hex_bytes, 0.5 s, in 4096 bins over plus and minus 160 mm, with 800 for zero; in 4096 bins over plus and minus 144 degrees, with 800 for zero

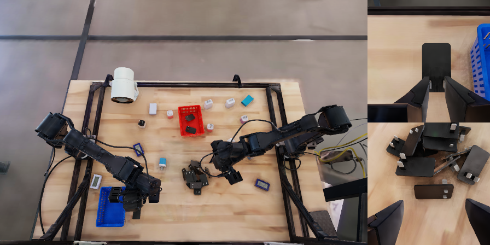R 142 984 223, -53 81 -23, -39 1 92, 60. L -180 971 69, -1 84 -55, -100 -1 0, 15. Camera 1041, 1 91 41, 100 -1 0

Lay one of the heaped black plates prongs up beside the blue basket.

7C780D9E38008008003B770380998C7FF7207FFFFF
